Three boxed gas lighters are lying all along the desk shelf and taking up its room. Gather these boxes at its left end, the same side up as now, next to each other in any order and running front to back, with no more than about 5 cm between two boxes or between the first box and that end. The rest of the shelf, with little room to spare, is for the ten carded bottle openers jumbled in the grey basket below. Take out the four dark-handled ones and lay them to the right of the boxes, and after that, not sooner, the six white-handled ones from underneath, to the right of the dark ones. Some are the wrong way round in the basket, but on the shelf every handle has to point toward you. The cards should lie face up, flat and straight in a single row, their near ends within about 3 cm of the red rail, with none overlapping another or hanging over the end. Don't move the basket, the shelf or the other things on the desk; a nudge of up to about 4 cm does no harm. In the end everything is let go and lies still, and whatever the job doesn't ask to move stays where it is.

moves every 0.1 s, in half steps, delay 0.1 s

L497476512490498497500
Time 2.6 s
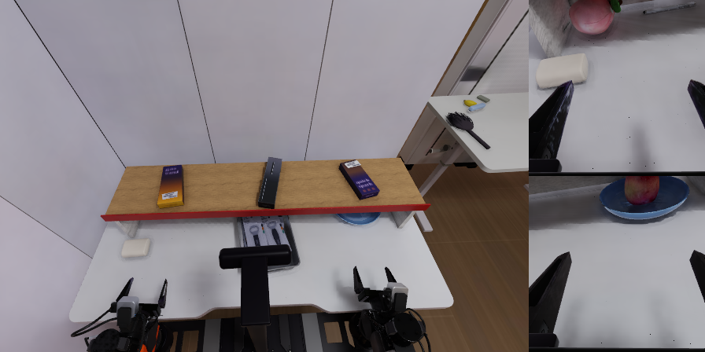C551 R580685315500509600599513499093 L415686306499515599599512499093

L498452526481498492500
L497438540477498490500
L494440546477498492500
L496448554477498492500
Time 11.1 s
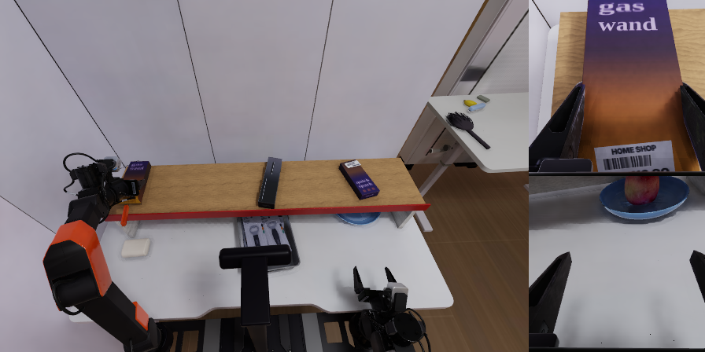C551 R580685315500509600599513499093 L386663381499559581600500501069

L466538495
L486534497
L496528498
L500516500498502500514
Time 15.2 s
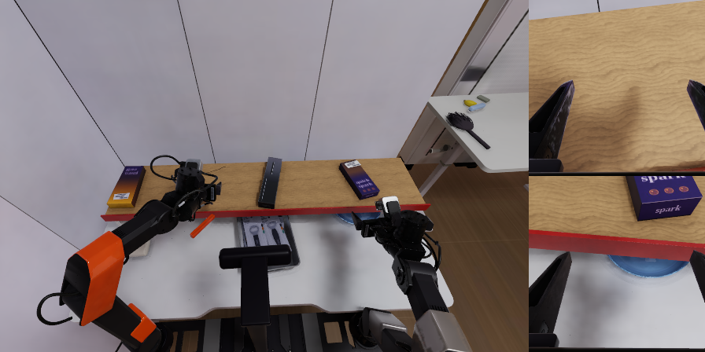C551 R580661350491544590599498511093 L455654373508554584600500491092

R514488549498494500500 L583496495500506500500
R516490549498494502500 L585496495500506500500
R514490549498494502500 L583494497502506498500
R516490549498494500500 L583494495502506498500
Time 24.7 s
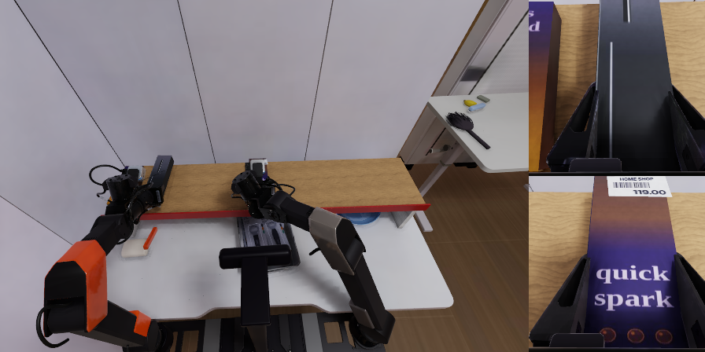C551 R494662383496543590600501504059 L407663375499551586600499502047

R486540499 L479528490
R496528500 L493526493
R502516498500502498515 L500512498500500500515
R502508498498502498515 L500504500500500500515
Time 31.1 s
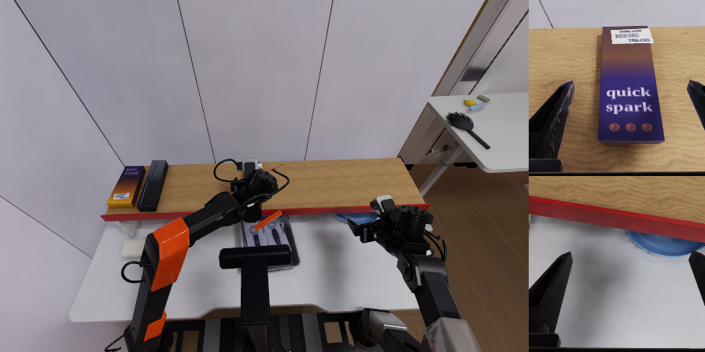C551 R574660343484557581598500520092 L490652376497545589600500503092

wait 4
L501520518496498500495
L501542536492498499495
L500560546490498501500
L494564546490496501500
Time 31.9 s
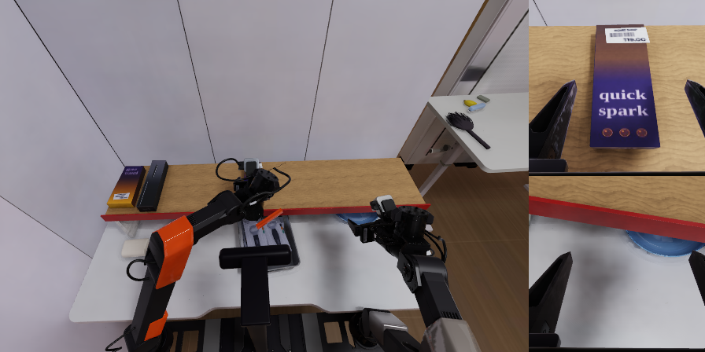C551 R574660343484557581598500520092 L492656378498547588600499503088

L495542532494496502500
L497532516
L498534506
L496530502
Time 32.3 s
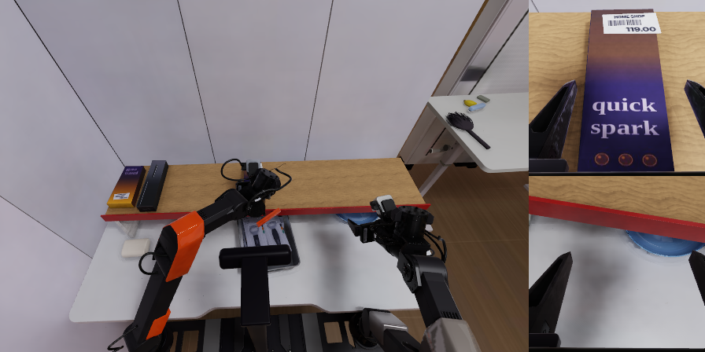C551 R574660343484557581598500520092 L492665383496550586600500505088

L494518502498500502460
L496502502500500500460
L496498504500500498474
L496498502500500498489
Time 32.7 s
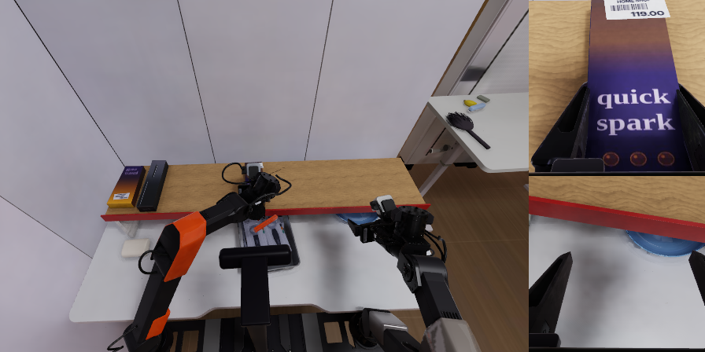C551 R574660343484557581598500520092 L492668383496551586600501505060

L498498502500500500489
L498498502500500500489
L498490502
L498480502
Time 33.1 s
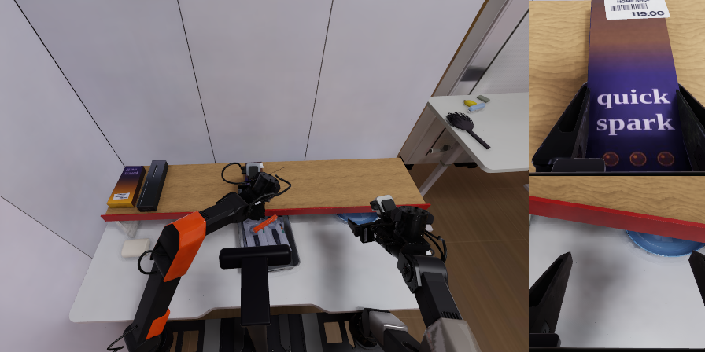C551 R574660343484557581598500520092 L491668383496551586600501505059

L500464504
L500456502
L502468502
L502486502
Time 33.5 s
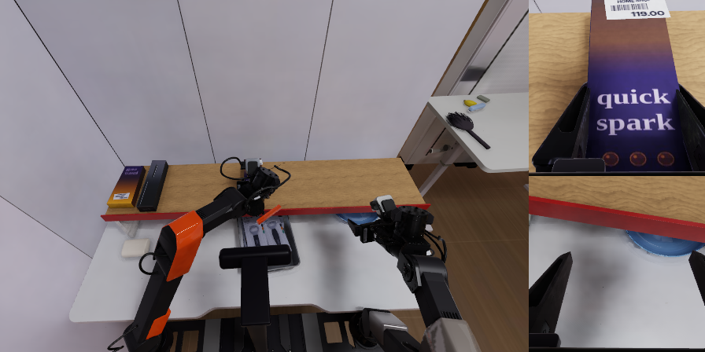C551 R574660343484557581598500520092 L491662383496551586600501504059

hold
hold
hold
hold
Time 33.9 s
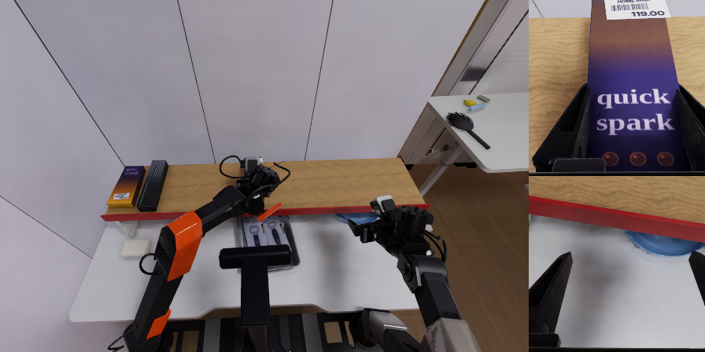C551 R574660343484557581598500520092 L491662383496551586600501504059

hold
hold
L472500500
L444500498
L420498496
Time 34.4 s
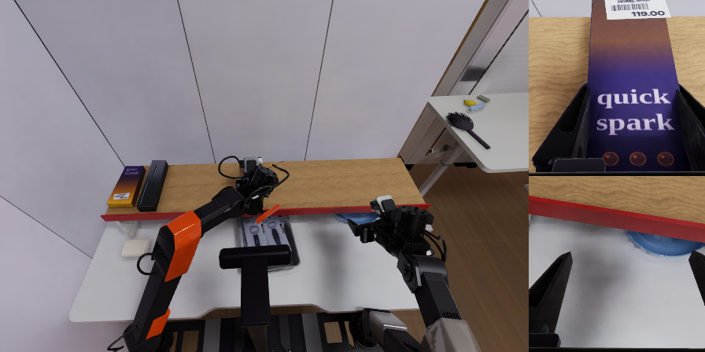C551 R574660343484557581598500520092 L488663383497551586600500504059

L416494493500500500490
L418496493
L418498493
L418498493
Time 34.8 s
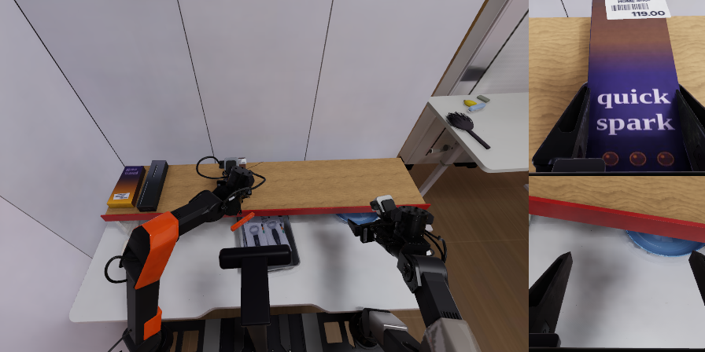C551 R574660343484557581598500520092 L474662383497551586600500503059

L420498494502500500490
L418496493
L418498493
L418498495500500500490
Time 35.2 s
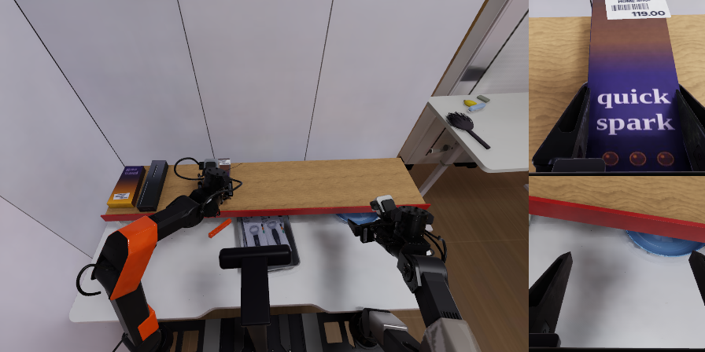C551 R574660343484557581598500520092 L458662382498551586600500502059

L418498495
L416496495
L418496493
L418498493502500500490
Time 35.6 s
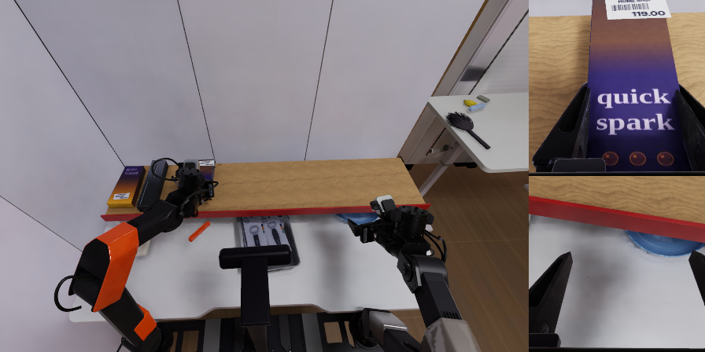C551 R574660343484557581598500520092 L444662381499551586600500501059

L418498493
L418504493
L420506494
L436516495
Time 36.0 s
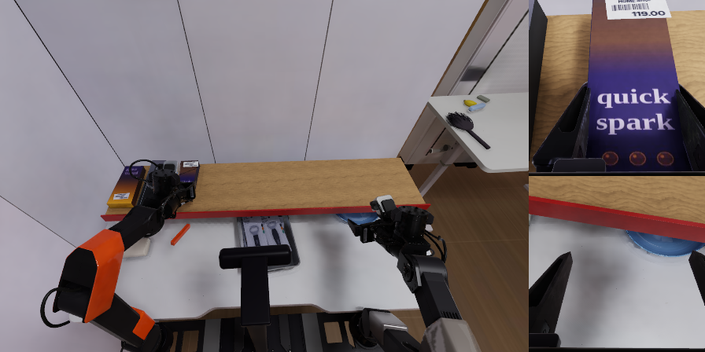C551 R574660343484557581598500520092 L429663380500551586600499500059

L450528496
L474530498
L488526497
L498512500500502500515
